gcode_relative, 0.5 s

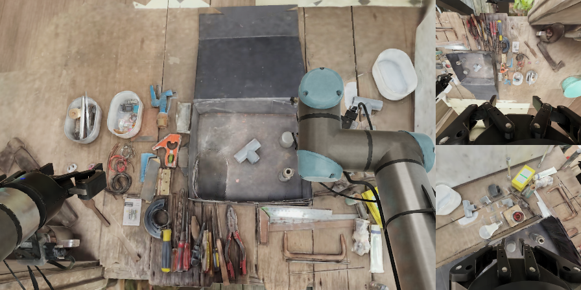R 525 -158 148, -1 -10 -100, -90 44 -4, 37. L 380 307 438, 50 1 -86, -1 100 0, 87. Camera 276 -3 1029, 24 9 -97, 3 -100 -9

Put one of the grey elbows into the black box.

T1 G91 G1 X25.1 Y-78.0 Z-42.6 A-1.1 B1.1 C12.7 S37.3
T2 G91 G1 X0.0 Y0.0 Z0.0 A0.0 B0.0 C0.0 S87.4
